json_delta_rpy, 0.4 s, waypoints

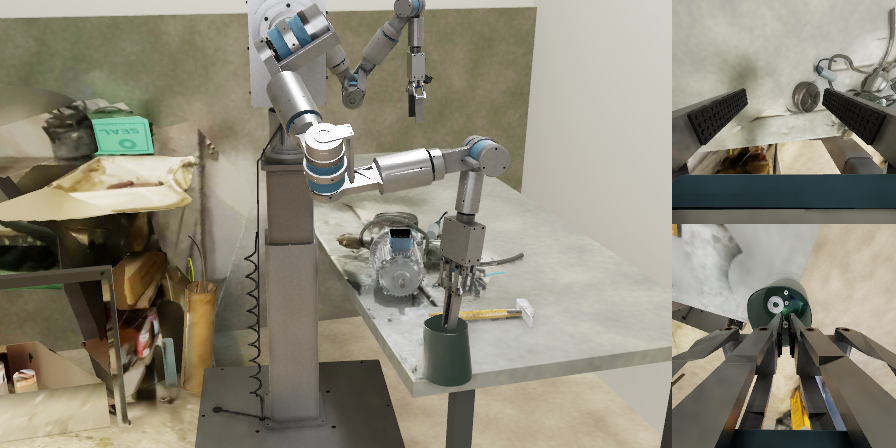R 297 -580 126, -11 -5 -99, 46 -89 0, 6. L 411 401 324, 3 -2 -100, 2 -100 2, 93. Base. Camera -76 -1976 857, 9 93 -34, 100 -10 0

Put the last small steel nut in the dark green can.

{"right": {"position": {"x": -7.2, "y": -3.5, "z": -64.5}, "rotation": {"roll": 0.0, "pitch": 0.0, "yaw": -0.1}, "grip": 0.00}, "left": {"position": {"x": 0.1, "y": -0.1, "z": 0.0}}}
